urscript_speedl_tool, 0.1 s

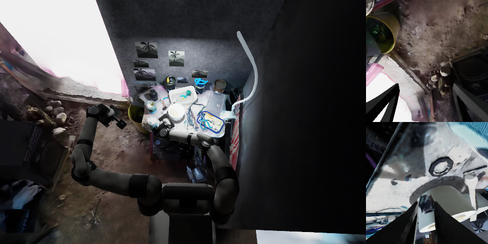R -59 1240 634, 23 84 48, -58 -28 77, 21. L -393 1063 553, -17 98 12, -59 -1 -81, 70. Camera 1292, 2 89 46, 100 -2 0

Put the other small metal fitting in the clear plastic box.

speedl(in_tool([-0.140, 0.017, -0.053, 0.36, -0.01, 0.37]), a=5) # right
rq_move(237) # right
speedl(in_tool([0.000, 0.000, 0.000, 0.00, 0.00, 0.00]), a=5) # left
rq_move(57) # left
